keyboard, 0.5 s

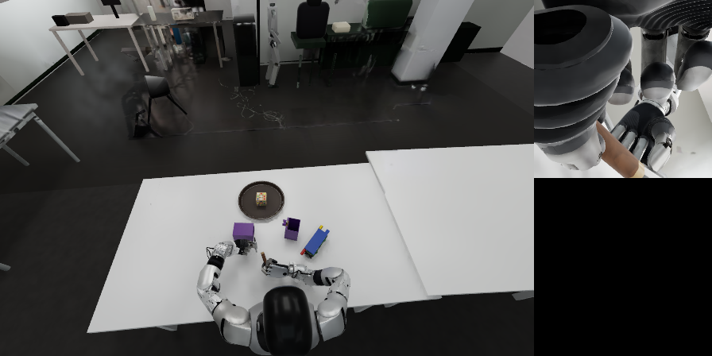R -24 1016 336, -56 43 71, 82 39 42, 14, tips -5 -86 129, -7 -113 129, 4 -79 86, 19 -84 84, 33 -87 74. L -75 998 411, 99 15 -6, -10 85 51, 13, tips -10 83 132, -12 108 132, -1 79 85, 14 83 83, 28 83 77. Camera 1062, -1 77 64, 100 2 0

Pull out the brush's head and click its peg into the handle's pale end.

R> x14 L> d10 r1 w9 k5 q6 l6 x13
